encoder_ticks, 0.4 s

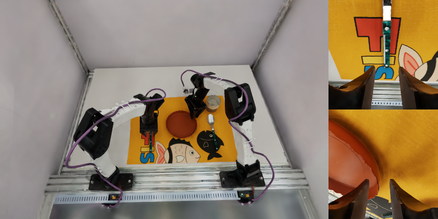R joints 21 131 101 -63 -19 -6, 348 -118 29, -15 30 -94, 41 -85 -33, 31. L joints -37 96 65 -55 -4 -39, 217 128 74, 10 1 -100, 3 -100 -1, 35. Camera -190 50 916, 55 0 -83, -2 -100 -1
2285,3533,3200,1335,1837,1983,31,1622,3141,2793,1419,1999,1609,35

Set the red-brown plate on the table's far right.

2291,3529,3175,1354,1836,1985,30,1622,3141,2793,1419,1999,1609,36
